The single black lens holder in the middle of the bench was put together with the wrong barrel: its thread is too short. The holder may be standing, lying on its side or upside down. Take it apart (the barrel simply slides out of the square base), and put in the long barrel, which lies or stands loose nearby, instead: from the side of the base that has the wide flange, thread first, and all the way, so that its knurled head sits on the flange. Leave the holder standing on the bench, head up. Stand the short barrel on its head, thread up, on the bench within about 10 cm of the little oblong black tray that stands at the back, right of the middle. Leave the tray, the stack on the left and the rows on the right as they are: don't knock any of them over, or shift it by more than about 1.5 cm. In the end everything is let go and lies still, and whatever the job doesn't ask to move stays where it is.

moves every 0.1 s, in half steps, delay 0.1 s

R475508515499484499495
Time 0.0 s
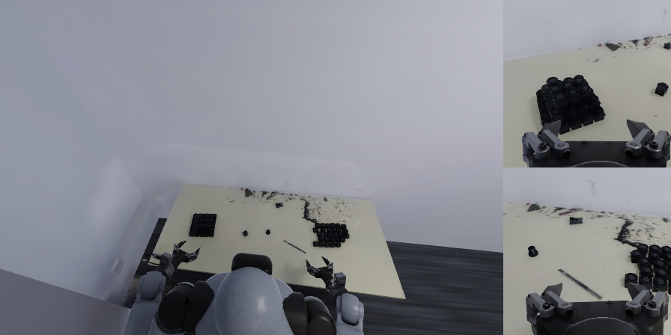C549 R594779338484557580598502518090e580736193 L434776352531557576593500463090e417729204

R451514528498468496495
R443518537498462496491
R444520535498462496493e606492552
R446520536500462497491e607488561
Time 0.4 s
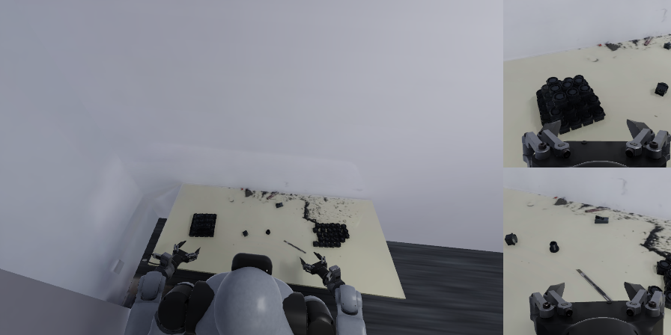C549 R584781344468558575592500539083e594736199 L434776352531557576593500463090e417729204

R444522535498462496494
R444522535498464496491
R444520535498464496493
R444520535498462496491e585490599
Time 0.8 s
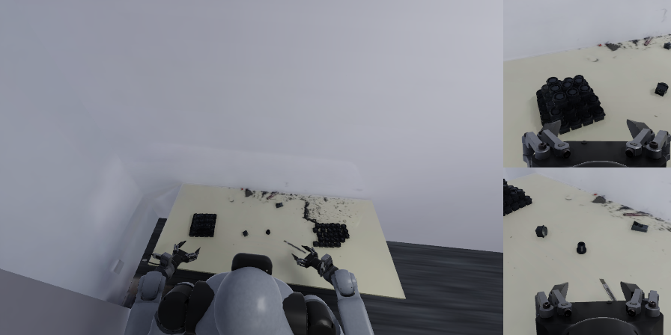C549 R572785351451560563578498562073e613735214 L434776352531557576593500463090e417729204

R446520536498462496494e580486607
R444520535498462496493
R444520535498462496495
R447520538498462496494
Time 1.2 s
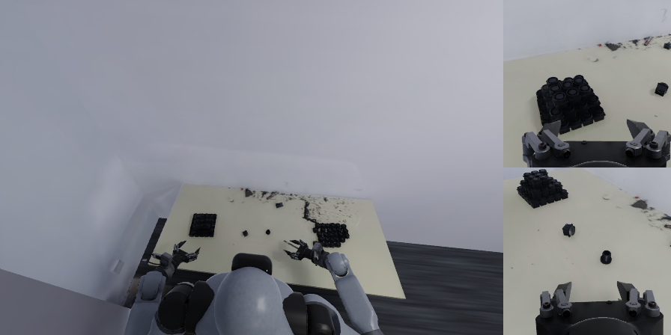C549 R560789357437562547558497582064e627734235 L434776352531557576593500463090e417729204

R448520539498464496500
R448520539498464496495
R446518539498462496500
R446518542498464496500
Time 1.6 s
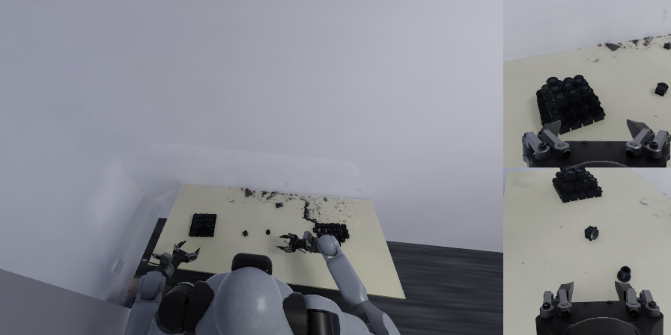C549 R548793364428565527533497595059e629740258 L434776352531557576593500463090e417729204

R446518542500464497500
R446518542500464497500
R447518541500464494500
R446518542500464494500e464490624
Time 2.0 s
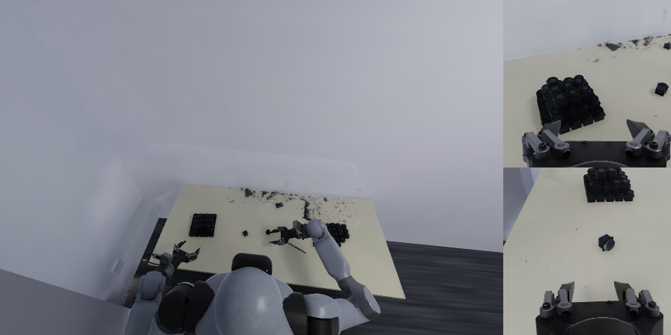C549 R536796371426567506505497600058e621746282 L434776352531557576593500463090e417729204

R446518542498464496500e463476625
R451520539497464494500
R448522539498464496500
R472514526500480497500
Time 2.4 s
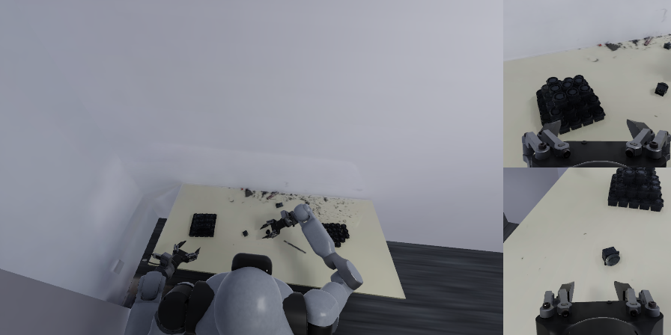C549 R524800378429568485478497597058e612744305 L434776352531557576593500463090e417729204

R478512523498484496500e473464566
R475516523498478496500e466454576
R467512526498476496500
R486510514497488497500
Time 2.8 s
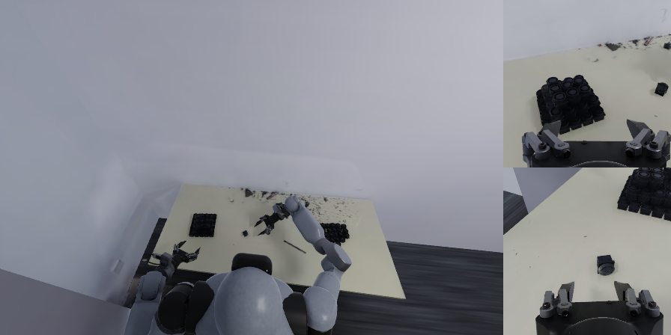C549 R517802382433569474462498593058e603739320 L434776352531557576593500463090e417729204

R493508516500492497500
R490508513500490497500e480466539
R483504512499488499500e474462542
R492508511500490497500
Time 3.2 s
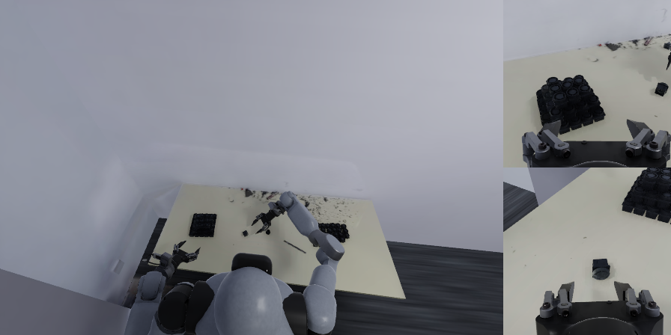C549 R514803384436570468454499589058e597733328 L434776352531557576593500463090e417729204

R496508510500494497500
R493504507499494499500
R493504507499494499500
R495506509500494497500
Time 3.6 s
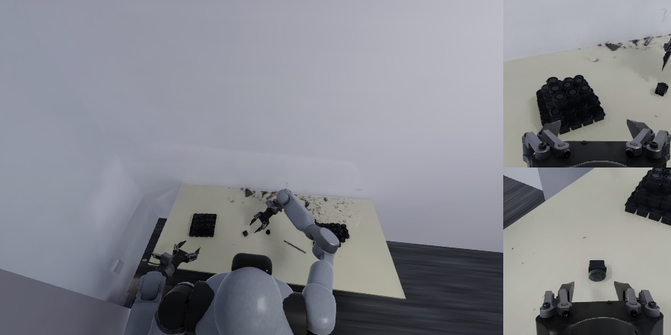C549 R512804386438570464450500586058e593729334 L434776352531557576593500463090e417729204

R496504507501494499500
R500502506
hold
hold
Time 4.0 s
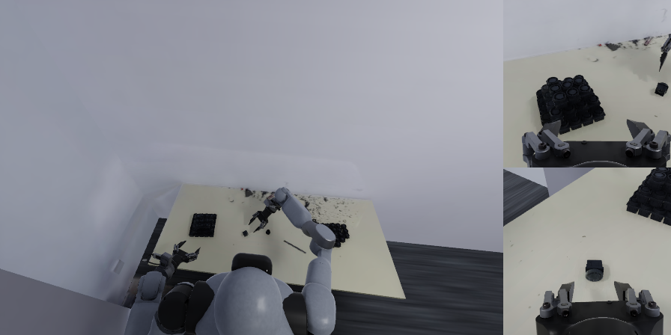C549 R511805387440571462447500585058e590727336 L434776352531557576593500463090e417729204

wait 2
R486512495500504500492
R476522488500506500492
R477526481499504499494
R486520486e504488504
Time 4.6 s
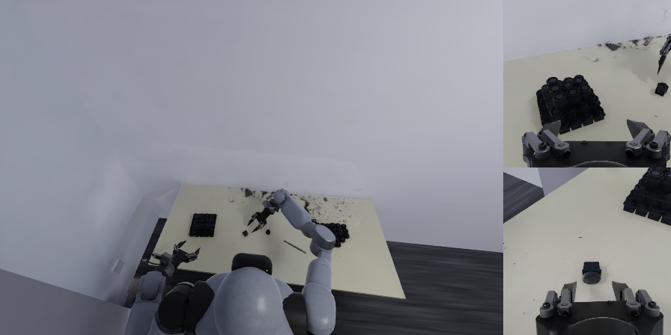C549 R508807386439571464449500586051e590727336 L434776352531557576593500463090e417729204

R488514489e503480508
R494514492
R493512493
R491510495
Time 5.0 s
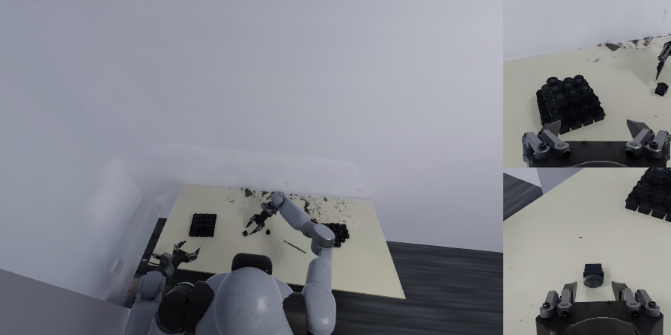C549 R505810384439571464450500587050e590726337 L434776352531557576593500463090e417729204

R493512493e500488506
R493514493e500484508
R496512496
R496508496
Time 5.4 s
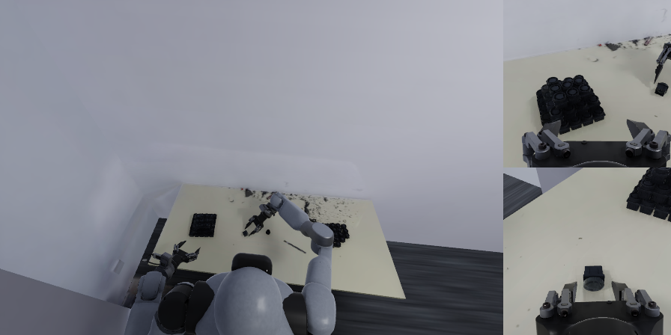C549 R504812383439571464450500586050e589724338 L434776352531557576593500463090e417729204

R499504499
hold
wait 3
R499502499500502500494
R499502499500502500494
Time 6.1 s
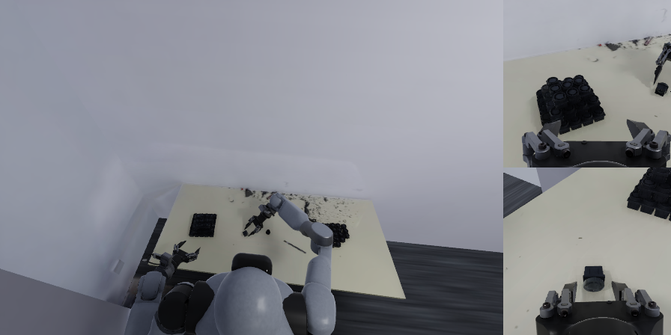C549 R503812383439571465450500587049e589724338 L434776352531557576593500463090e417729204

R501500499500500500488
R500500500500500500488
R500500500500500500488
R500500500500500500488
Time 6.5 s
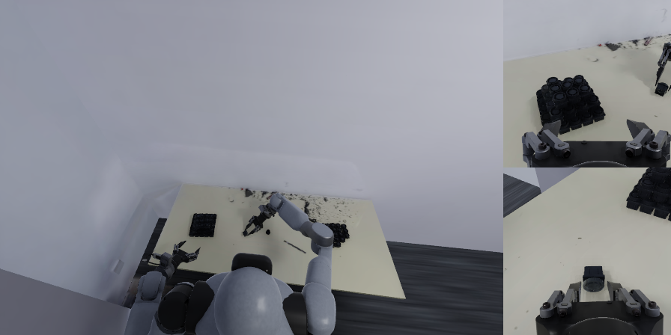C549 R503813383439571465450500587036e589724338 L434776352531557576593500463090e417729204

R500500500500500500488
R500500500500500500488
R500500500500500500488
R500500500500500500494
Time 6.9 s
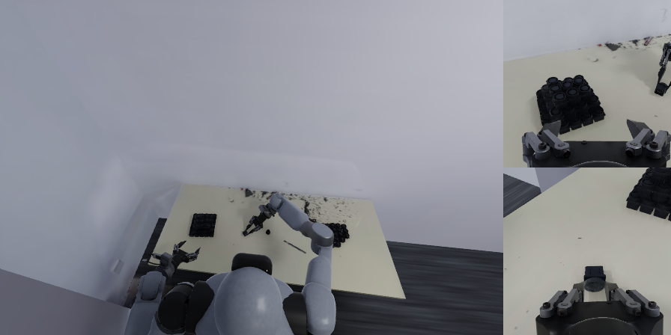C549 R503813383439571465450500587028e589724338 L434776352531557576593500463090e417729204

R500500500500500500494
R500500500500500500494
R500500500500500500504
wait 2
R501472499
R501444499501498499500
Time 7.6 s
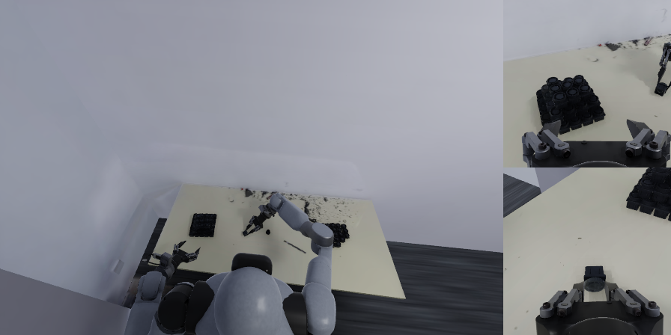C549 R503812383439571465450500587028e590724338 L434776352531557576593500463090e417729204

R499444504513490498500
R497464503521484498500
R501486496527480495500
R504494496528478494500e523456505
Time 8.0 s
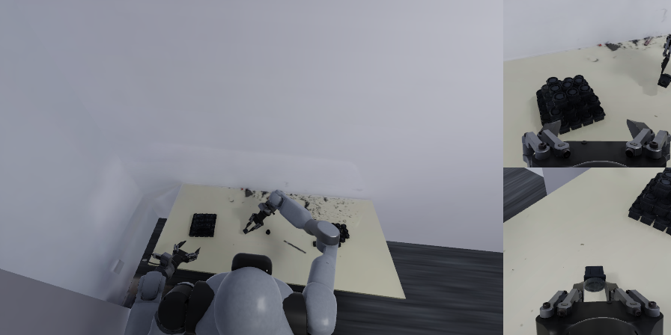C549 R504805383443576468444493583028e595718338 L434776352531557576593500463090e417729204

R501494493530476495500e520454505
R506496494530476492500
R505496491530478492500
R501494493530478495500
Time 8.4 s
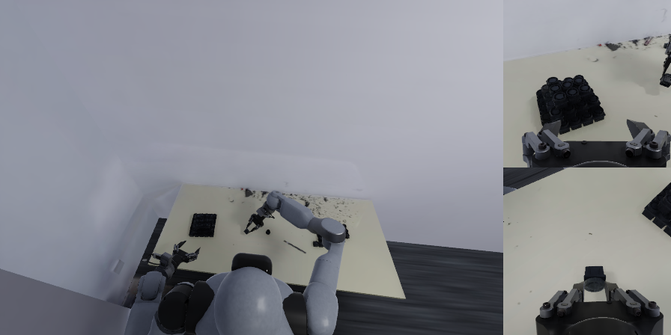C549 R505804383451584477431479570028e599711338 L434776352531557576593500463090e417729204

R503494491528478494500
R503496491528476494500
R501494493530476495500
R504496493530478495500
